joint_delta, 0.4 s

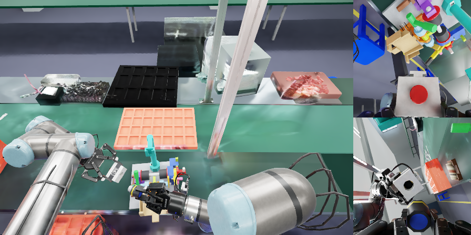R joints 113 -71 149 -262 -34 -65, 197 159 290, 20 98 4, -35 11 -93, 37. L joints 95 -110 117 -71 -140 -220, 261 258 311, -21 -79 -58, 88 -42 24, 61. Camera -59 10 974, 68 4 -73, 5 -100 0

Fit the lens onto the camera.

R520510486495480502463 L518507504536492524459
